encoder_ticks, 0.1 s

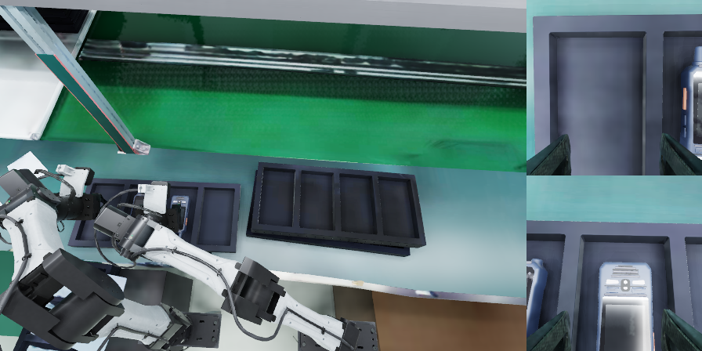R joints 68 147 140 -63 37 58, 304 275 95, 66 4 -75, 6 -100 0, 57. L joints 49 104 80 -49 17 45, 301 482 103, 41 3 -91, 3 -100 -2, 57. Camera 76 11 837, 42 0 -91, 5 -100 2
2822,3717,3640,1332,2467,2707,57,2605,3230,2960,1492,2237,2555,57

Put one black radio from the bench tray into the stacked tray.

2825,3704,3535,1424,2505,2711,73,2609,3242,2912,1535,2252,2565,73
